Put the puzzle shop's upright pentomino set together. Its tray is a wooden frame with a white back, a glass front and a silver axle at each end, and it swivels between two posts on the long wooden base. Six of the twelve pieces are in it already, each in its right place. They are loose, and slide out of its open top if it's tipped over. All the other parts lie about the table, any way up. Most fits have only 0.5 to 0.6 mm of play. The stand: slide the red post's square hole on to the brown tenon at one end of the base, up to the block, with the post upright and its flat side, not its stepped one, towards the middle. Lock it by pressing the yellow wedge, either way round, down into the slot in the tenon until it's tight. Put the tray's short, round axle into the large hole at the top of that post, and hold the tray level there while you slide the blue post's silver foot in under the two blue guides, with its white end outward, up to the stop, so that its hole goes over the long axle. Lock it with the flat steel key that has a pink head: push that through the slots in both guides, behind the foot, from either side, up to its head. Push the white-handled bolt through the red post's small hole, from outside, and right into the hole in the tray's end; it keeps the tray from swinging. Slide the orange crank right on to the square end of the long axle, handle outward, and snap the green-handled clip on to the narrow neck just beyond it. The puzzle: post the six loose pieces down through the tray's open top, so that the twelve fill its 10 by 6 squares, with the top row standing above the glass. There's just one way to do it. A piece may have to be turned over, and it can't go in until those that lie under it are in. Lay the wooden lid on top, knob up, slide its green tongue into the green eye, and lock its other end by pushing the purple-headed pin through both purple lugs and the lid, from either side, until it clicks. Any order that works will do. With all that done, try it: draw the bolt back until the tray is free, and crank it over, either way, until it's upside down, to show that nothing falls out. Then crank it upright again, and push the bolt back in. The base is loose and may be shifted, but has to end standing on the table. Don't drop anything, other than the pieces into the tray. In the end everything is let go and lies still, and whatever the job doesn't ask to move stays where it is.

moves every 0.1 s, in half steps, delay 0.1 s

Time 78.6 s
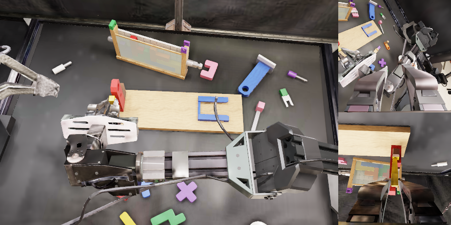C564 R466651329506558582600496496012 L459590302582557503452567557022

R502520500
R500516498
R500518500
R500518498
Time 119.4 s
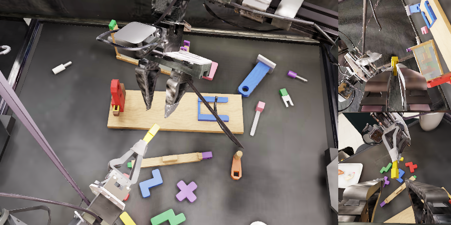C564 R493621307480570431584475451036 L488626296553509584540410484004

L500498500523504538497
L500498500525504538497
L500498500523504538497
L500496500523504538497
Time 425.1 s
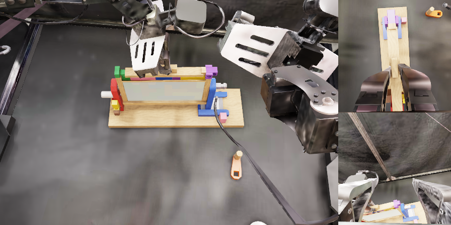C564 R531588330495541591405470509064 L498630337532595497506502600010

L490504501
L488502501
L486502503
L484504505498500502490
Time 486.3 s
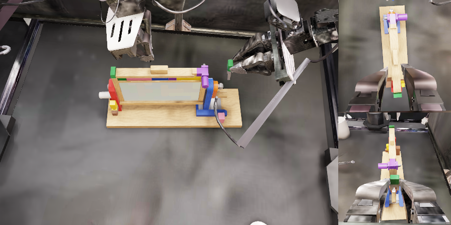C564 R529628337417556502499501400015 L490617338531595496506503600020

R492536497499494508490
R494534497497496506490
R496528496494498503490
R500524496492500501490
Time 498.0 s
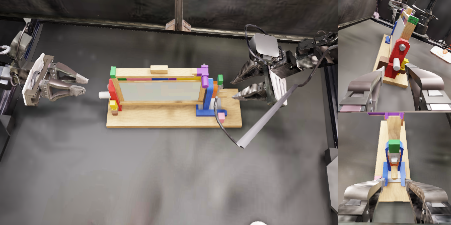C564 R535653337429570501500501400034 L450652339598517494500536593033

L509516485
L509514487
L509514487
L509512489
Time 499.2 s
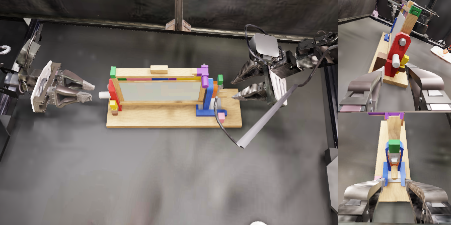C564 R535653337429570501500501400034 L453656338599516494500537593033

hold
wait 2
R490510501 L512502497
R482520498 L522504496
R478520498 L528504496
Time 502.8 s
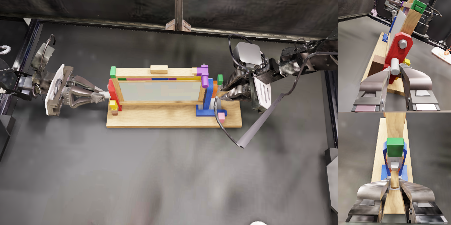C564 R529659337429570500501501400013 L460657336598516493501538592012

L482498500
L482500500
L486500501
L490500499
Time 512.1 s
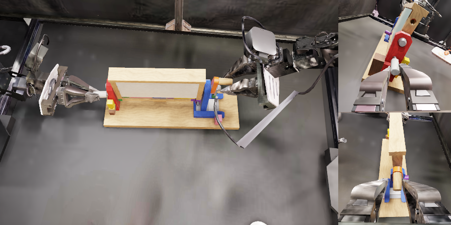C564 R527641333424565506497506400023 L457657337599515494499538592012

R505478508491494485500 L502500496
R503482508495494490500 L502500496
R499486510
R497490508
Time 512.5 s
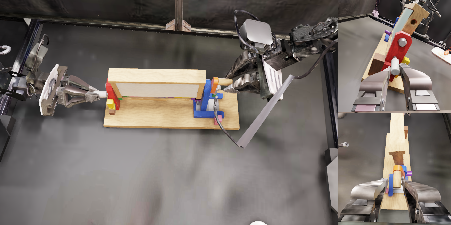C564 R528640333430571499500500400023 L457657337599515494499538592012

R495490508
R495490508 L502500496
R495492508
R497492506
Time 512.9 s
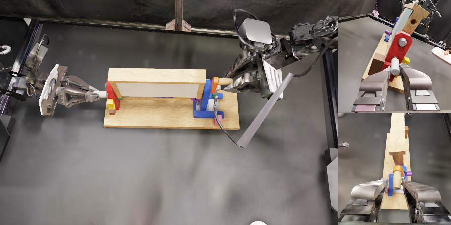C564 R528639333430572499501500400023 L457657337599515494499538592012

R498496504 L502500496
R498496504 L502500496
L504498498
L502500498
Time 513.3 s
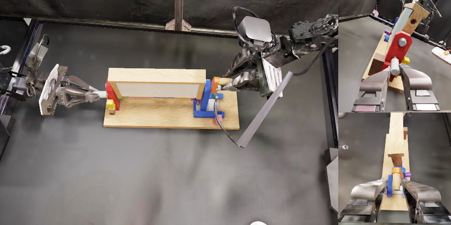C564 R527639333430571500501500400023 L457657337599516494499538592012

hold
R500498500502500500477
R500500500500500500477
R502500500500500500488
R500500500500502500488 L502500496
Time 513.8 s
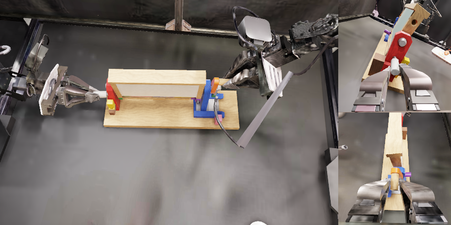C564 R528639334430571500501500400013 L457657337599516494499538592012

R500498500500500500488 L502500496
L502500496
hold
L502500496
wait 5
L500500498
L498500500
L494500503500504502490
L488500505500510504490
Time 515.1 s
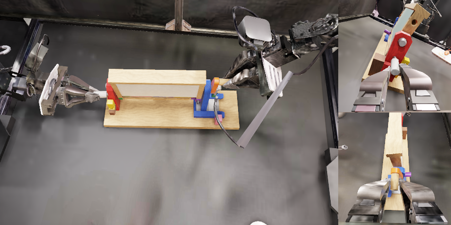C564 R528639334430571500501500400013 L457657337599516494500538593012

L490500505500508504490
L492500501
L494500503
L494500503
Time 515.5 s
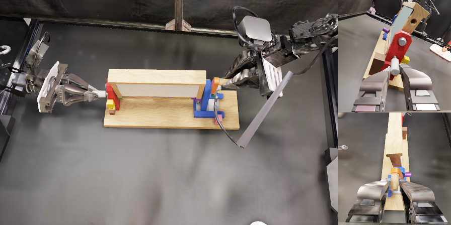C564 R528639334430571500501500400013 L456657337598517490503538593012

L496500502
L496500502
hold
hold
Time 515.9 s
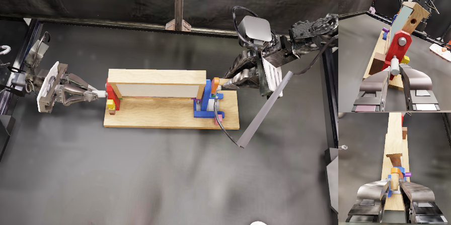C564 R528639334430571500501500400013 L456657337598517490503538593012

hold
hold
hold
R502502496
R503506488500498498490
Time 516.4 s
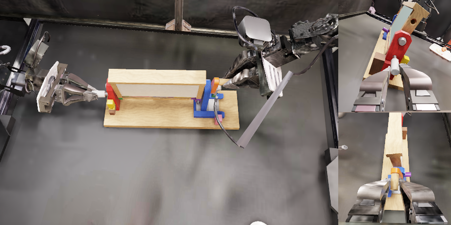C564 R528639334430571500501500400013 L456657337598518490503538593012

R505510484498496498490
R506510479
R506514475
R504514476
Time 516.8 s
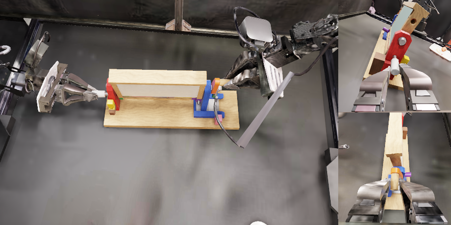C564 R528639333430571500501501400013 L456657337598518490503538593012

R502516474
R501518470498496496490
R501524466498494496490
R503524466496496496490
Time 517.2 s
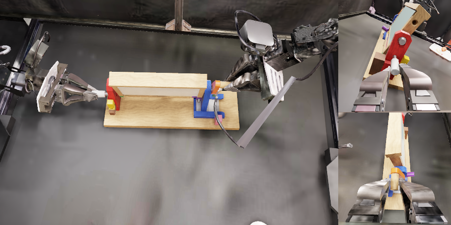C564 R528639331430571500501501400013 L456657337598518490503538593012

R502520474
R504522476
R502524478
R504526476
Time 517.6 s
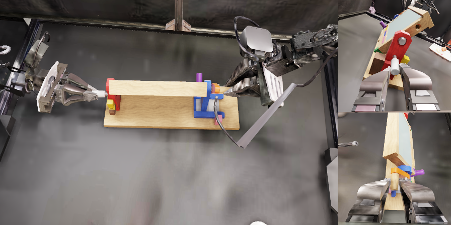C564 R528640329430571500501501400013 L456657337598518490503538593012

R502526476
R504528476
R504530478498496496490
R504530478498496496490
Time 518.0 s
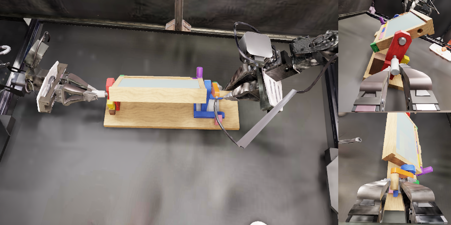C564 R528642328430571500501501400013 L456657337598518490503538593012

R504532478498496496490
R504534478496496496490
R504536480495498494490
R504538482495498494490
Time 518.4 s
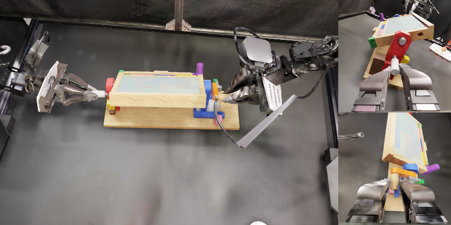C564 R528644327429570500501502400013 L456657337598518490503538593012

R505538484495498494490
R505538488495498494490
R507538487495498494490
R507538487495498494490
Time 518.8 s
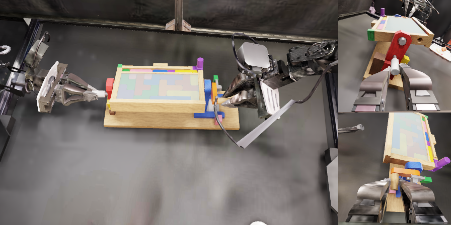C564 R527646326429571499502501400013 L456657337598518490503538593012

R507538491495500494490
R507538493
R507536493
R510536495
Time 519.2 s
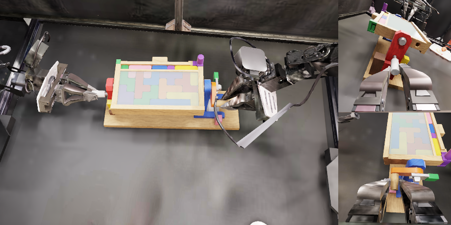C564 R527649326429571499502501400013 L456657337598518490503538593012

R510536497
R510534497
R510534499
R510534503
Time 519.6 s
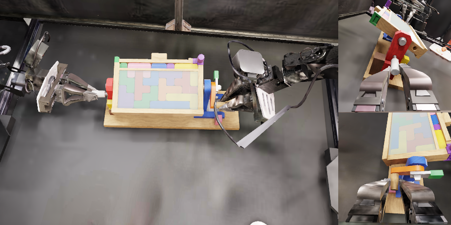C564 R527651326430571499503501400013 L456657337598518490503538593012

R510534501
R510530503
R510530505
R509526507
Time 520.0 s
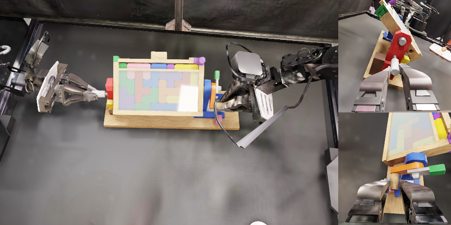C564 R527654327430571498503501400013 L456657337598518490503538593012

R509524509
R507524511
R507520509
R505520512
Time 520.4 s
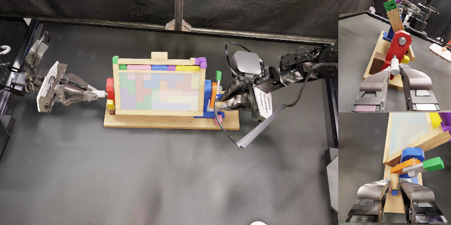C564 R527656329430572498503500400013 L456657337598518490503538593012

R507520511
R507518509
R507516509
R505514514
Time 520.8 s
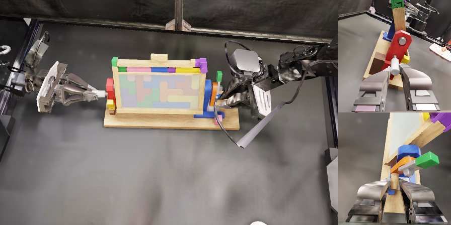C564 R527657331430572498503500400013 L456657337598518490503538593012

R505514514
R505516516
R505512514
R505510514
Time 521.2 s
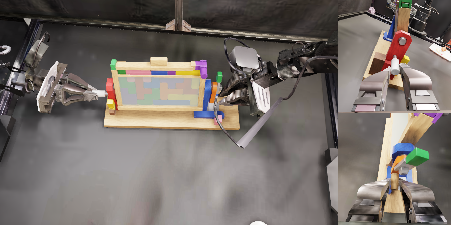C564 R527658333430572498502500400013 L456657337598518490503538593012

R505508508
R505510506
R506510503
R504510502
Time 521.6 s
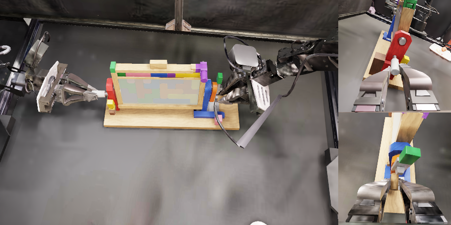C564 R528658334431572498503500400013 L456657337598518490503538593012

R506510501
R506508501
R504508502
R506508499
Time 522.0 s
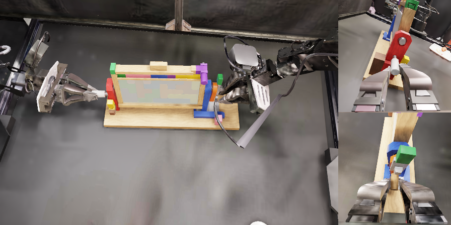C564 R528658334430572498503500400013 L456657337598518490503538593012

R504506500
R504506500
R504506498
R504506498
R504506496
R506506499502500500490
R506506505
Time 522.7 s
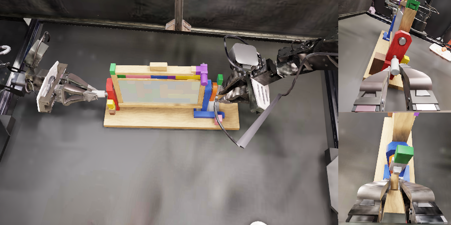C564 R528658335430572498503500400013 L456657337598518490503538593012

R506504503
R506504501
R506506501
R506504501
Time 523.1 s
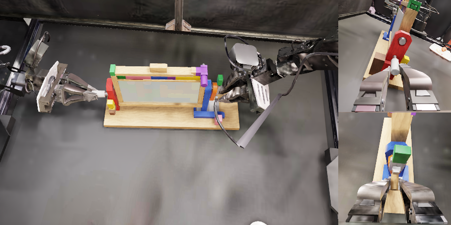C564 R528658335430571498503501400013 L456657337598518490503538593012

R506504501
R506506501
R506506501
R506504499
R506504503
R509504507500504498490
R506504505
R506504505
R506504505
R506504505
R506504505
R506504505
R506504505
R506504505
R509502507
R509502511502504500490
R509504509
R509504511
R511504507
R508504505
R509504507
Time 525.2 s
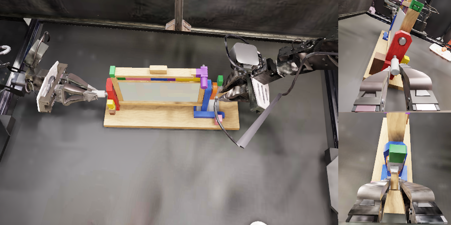C564 R528658336430571499503502400013 L456657337598518490503538593012

R508502505
R510504505
R510504505
R508504505
R510504505 L504500500500502498490
R510504505 L510502497500504498490
R508504505 L516502497
R508504505 L518502498
R510504505 L520500494
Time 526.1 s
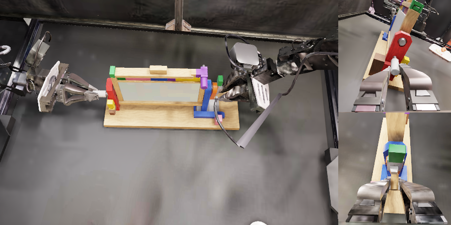C564 R528658336430571499503502400013 L457657337598517489504538592012

R508504505 L520500494500504498490
R508504505 L516500495
R508504505 L512500497
R508504503 L508500495
